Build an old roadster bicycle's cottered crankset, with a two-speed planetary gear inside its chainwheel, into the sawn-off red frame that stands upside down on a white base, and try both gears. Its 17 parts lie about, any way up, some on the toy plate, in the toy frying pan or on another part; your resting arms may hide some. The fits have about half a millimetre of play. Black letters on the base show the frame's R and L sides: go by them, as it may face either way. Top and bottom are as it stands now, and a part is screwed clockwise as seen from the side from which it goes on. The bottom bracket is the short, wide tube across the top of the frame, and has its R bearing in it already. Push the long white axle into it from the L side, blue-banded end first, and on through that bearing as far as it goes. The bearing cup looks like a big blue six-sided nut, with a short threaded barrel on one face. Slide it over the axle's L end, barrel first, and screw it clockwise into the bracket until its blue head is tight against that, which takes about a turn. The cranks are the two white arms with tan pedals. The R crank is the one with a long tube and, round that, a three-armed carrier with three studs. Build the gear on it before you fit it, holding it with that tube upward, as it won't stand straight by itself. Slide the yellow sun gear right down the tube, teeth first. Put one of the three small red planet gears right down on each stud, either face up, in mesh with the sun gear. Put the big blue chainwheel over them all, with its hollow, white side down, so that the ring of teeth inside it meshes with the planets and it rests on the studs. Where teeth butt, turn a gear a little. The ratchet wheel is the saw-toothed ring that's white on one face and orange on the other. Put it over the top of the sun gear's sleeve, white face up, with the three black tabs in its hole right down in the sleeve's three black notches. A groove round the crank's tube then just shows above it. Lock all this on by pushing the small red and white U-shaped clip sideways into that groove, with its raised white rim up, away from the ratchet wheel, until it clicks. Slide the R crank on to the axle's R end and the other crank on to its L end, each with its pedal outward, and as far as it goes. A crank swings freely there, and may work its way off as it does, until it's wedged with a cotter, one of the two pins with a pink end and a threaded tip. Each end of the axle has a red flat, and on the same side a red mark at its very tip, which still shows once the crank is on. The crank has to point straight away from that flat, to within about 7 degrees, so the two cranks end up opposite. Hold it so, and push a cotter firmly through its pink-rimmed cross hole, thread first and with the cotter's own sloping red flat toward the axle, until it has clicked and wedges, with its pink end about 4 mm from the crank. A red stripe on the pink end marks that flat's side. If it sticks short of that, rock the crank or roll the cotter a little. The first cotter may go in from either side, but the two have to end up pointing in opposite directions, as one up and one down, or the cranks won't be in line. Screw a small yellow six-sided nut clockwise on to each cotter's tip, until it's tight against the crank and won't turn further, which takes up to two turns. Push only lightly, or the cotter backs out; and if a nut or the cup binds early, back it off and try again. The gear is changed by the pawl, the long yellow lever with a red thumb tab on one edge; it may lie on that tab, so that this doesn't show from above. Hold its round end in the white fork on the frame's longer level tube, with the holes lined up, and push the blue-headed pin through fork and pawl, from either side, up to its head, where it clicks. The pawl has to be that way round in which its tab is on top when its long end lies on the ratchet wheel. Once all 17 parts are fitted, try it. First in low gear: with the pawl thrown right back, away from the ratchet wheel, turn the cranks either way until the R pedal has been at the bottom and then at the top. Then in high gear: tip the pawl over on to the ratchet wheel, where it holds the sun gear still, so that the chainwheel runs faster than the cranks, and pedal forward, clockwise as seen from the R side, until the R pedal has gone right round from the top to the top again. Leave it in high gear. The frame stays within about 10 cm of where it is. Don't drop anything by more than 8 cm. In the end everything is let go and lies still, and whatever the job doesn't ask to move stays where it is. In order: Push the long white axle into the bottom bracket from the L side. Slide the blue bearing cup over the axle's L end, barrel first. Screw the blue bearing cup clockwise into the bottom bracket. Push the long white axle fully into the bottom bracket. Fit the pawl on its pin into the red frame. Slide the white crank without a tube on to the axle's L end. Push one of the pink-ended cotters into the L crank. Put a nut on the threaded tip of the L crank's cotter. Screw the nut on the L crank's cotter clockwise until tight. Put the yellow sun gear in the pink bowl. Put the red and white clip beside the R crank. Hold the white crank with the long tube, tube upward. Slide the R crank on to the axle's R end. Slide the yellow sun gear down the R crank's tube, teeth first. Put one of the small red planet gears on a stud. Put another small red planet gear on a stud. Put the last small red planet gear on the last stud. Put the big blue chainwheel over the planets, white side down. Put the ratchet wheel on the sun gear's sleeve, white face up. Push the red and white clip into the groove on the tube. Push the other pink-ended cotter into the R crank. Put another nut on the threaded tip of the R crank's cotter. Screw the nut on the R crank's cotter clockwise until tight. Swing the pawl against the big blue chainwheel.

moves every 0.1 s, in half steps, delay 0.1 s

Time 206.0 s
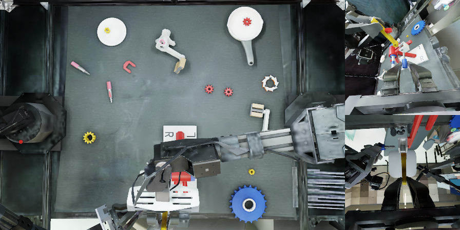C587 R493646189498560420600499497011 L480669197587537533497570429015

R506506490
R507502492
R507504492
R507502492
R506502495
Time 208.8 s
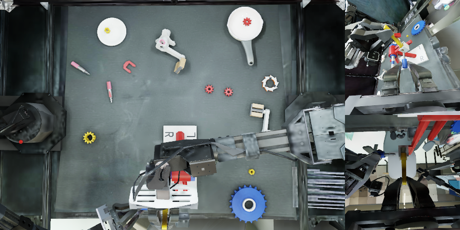C587 R494652189499560420600500498012 L480669198587537533498570428015

R496502502
hold
hold
hold
hold
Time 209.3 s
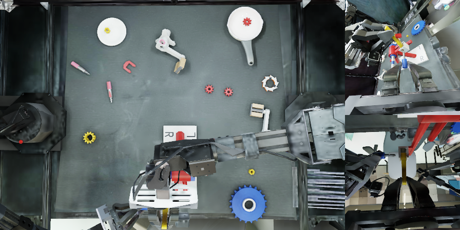C587 R493653189499560420600499498012 L480669198587537533498570428015

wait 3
L505500502500494500490
L511502504500490500490
L512500501500490500490
L512500501500492500490
L508498498
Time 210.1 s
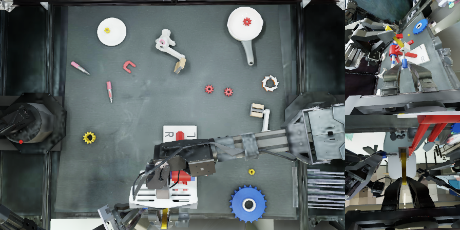C587 R493653189499560420600499498012 L481669198585537538502570428015

L508498498
L508498498
L509500496
L500500500
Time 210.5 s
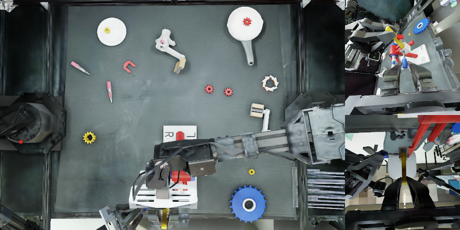C587 R493653189499560420600499498012 L482669198584537539503570428015

L500500500
hold
hold
L500500496
L501498493
L502498495
L502498495
L501498493
L500500496
L501498493
L502498495
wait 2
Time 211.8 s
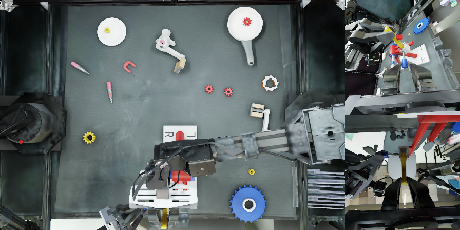C587 R493653189499560420600499498012 L482669198584537539503570428015

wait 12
L504500500
L507500501
L510498502
L506504504
L505506502
L508506503
